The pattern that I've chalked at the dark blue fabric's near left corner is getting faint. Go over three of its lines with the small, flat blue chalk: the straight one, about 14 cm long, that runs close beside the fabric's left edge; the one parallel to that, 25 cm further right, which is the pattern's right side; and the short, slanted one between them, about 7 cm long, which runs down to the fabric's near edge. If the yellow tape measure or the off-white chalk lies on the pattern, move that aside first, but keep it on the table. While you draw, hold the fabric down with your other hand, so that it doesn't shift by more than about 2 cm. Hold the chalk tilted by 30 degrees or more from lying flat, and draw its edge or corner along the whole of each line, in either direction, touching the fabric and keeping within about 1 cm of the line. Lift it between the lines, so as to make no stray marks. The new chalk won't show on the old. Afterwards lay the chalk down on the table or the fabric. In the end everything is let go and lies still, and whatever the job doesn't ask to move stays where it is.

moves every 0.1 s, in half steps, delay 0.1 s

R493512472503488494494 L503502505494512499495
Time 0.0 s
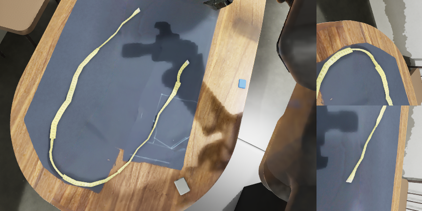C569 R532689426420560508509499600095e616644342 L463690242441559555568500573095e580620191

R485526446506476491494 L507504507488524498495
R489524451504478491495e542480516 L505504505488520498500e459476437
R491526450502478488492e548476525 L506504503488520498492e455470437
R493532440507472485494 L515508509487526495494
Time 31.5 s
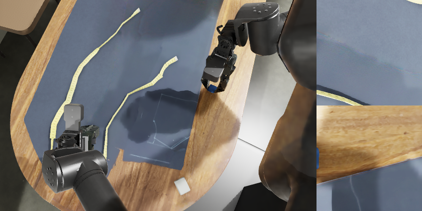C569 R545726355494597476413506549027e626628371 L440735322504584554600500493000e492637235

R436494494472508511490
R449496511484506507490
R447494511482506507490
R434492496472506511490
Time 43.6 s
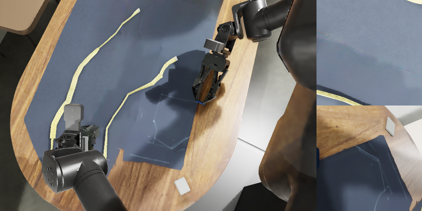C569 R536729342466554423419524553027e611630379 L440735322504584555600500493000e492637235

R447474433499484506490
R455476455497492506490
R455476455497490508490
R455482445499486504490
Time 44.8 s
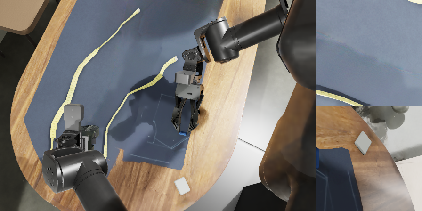C569 R519727312490555417407524528027e593639372 L440735322504584555600500493000e492637235

R444492429497482506490
R457488456497490506490
R465496469
R472508475
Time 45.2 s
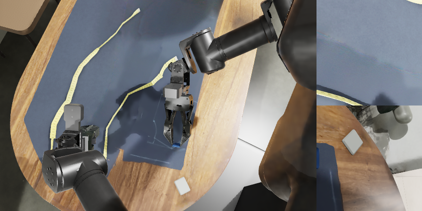C569 R514728303496554416405524520027e585641367 L440735322504584555600500493000e492637235

R476506477
R479502490
R484502497
R486504499
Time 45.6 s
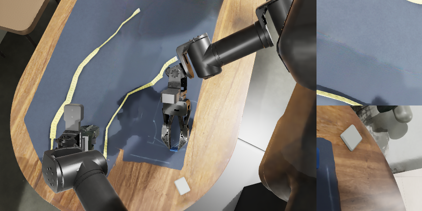C569 R512730300496553416405523519027e582642364 L440735322504584555600500493000e492637235

R493504503
R497502508
R507500516
R518500522
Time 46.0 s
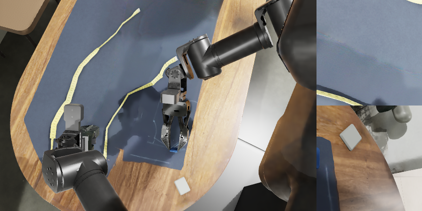C569 R512730300495553415405523519027e582642364 L440735322504584555600500493000e492637235

R524502525
R524504523
R527502521
R528502523
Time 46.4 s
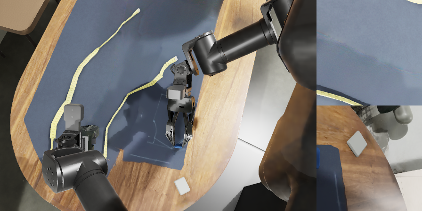C569 R517730303495553415404522520027e586642367 L440735322504584555600500493000e492637235

R528504523
R525504521
R517502515
R514502513
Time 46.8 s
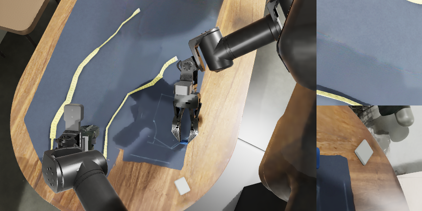C569 R521730307495553415404522520027e590641369 L440735322504584555600500493000e492637235

R514502513
R514502513
R512504512
R508502510
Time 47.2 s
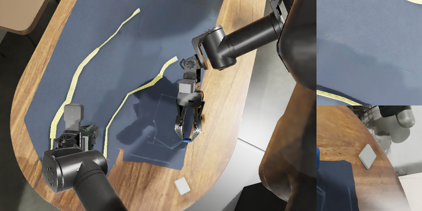C569 R524730308495553415404522520027e592640370 L440735322504584555600500493000e492637235

R508502512
R510502512
R508502510
R505502507
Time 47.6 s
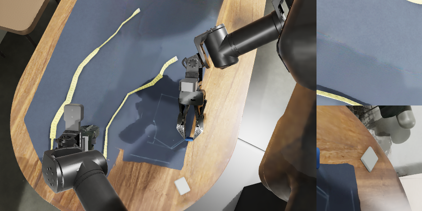C569 R526730309495553415405522520027e593639371 L440735322504584555600500493000e492637235

R501502506
R501502504
R499502504
R499502504
R499502504
R499502504
R499502504
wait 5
R499486504
R499472504
R467470492498506502490
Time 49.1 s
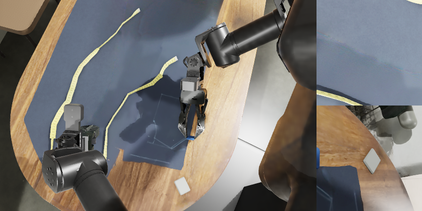C569 R527730310495554416405523520027e594639371 L440735322504584555600500493000e492637235

R429472477495512505490
R422474473495512507490
R420474473495514507490
R415476474495516505490
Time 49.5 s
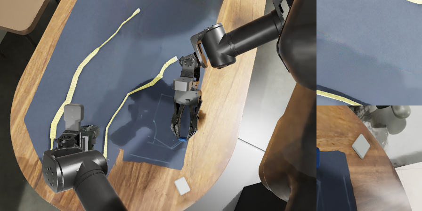C569 R518727308489554416407524527027e592640370 L440735322504584555600500493000e492637235

R422476473495514505490
R420478473495514505490
R415482474495514505490
R419480475495514507490
